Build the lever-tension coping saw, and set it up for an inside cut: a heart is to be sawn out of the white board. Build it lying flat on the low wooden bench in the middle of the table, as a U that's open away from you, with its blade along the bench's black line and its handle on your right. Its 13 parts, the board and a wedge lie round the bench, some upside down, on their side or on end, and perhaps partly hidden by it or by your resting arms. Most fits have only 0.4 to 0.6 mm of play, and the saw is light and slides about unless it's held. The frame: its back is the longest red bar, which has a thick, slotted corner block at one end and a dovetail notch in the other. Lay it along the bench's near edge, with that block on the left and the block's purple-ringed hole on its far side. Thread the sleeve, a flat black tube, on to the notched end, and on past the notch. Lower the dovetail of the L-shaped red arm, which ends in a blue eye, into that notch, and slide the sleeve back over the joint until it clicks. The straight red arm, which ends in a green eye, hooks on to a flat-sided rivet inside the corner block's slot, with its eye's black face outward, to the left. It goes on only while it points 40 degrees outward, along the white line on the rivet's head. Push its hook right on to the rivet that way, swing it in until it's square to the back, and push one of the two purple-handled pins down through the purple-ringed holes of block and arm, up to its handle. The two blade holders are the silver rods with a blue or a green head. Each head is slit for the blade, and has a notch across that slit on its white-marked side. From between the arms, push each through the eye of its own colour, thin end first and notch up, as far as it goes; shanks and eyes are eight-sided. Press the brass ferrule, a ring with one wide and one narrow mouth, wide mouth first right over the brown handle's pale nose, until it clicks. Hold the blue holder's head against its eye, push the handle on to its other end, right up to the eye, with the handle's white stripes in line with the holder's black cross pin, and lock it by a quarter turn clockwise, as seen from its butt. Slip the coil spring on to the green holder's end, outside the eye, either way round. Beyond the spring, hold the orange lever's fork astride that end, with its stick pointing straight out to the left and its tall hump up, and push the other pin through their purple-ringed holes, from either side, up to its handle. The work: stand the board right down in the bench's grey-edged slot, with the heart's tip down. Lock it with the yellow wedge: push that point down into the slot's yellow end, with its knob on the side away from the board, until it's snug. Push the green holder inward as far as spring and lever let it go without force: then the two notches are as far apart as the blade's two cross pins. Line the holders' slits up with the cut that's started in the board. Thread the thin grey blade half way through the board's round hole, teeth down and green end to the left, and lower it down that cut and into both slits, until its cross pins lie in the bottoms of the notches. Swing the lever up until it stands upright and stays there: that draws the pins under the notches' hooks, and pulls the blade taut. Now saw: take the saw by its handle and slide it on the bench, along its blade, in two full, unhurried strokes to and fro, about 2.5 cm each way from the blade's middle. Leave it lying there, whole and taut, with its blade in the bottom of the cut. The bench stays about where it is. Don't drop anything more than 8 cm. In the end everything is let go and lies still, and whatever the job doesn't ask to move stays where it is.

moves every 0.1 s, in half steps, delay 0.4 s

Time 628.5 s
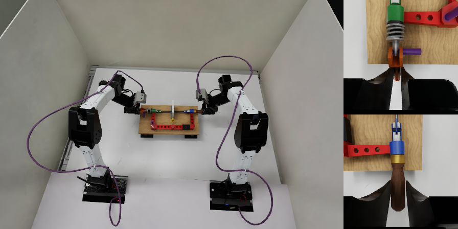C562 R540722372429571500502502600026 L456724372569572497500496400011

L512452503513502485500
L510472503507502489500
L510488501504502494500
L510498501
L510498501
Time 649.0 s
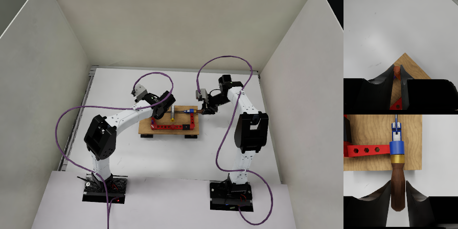C562 R540722372429571500502502600026 L459710375439548563571497570010

L500512500503500512491
L498512500505498510491
L498512500505498510491
L498512500505498510491
L498512500505498510491
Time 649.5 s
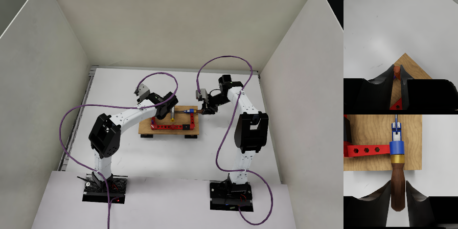C562 R540722372429571500502502600026 L460710375437545563571501570010

L498510500505498508491
L496510500
L496510500
L496510500
L496510502
L496510502
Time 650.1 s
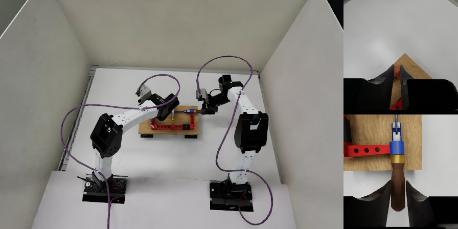C562 R540722372429571500502502600026 L460710375436541565571502570010

L496510502
L496510500
L496510500
L498506500
L500502500500500500491
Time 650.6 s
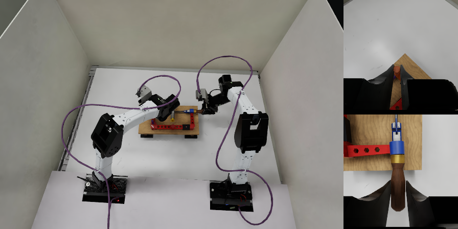C562 R540722372429571500502502600026 L461710375435540565571501570010

L502500498498500500514
L500502500500500500507
L498500500500500500506
L496488500
L496476500
L494474500
L494476500
L494476500504500500513
L496476498504500500513
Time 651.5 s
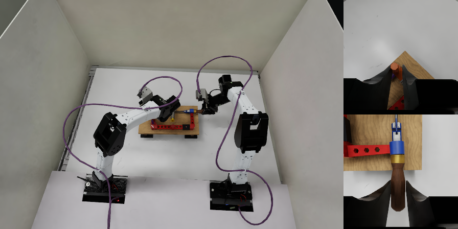C562 R540722372429571500502502600026 L461713375435541564571503571017

L496478498504500500510
L496482498
L494488500
L496494500
L500492498
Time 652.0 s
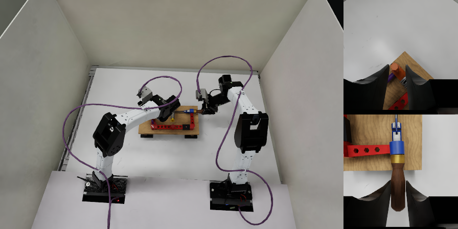C562 R540722372429571500502502600026 L461712375435541564571502571029

L504488494
L508480493
L514472493
L521464488
L525460484
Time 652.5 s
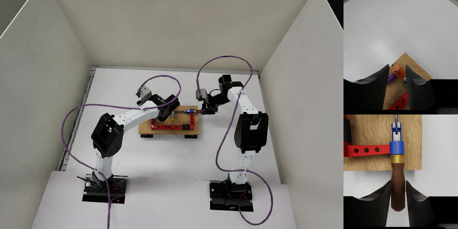C562 R540722372429571500502502600026 L460710374435541564571502571030

L518464475488506499500
L512472465474510496500
L505488458455522491500
L507488451441534482500
L515490453438550476500
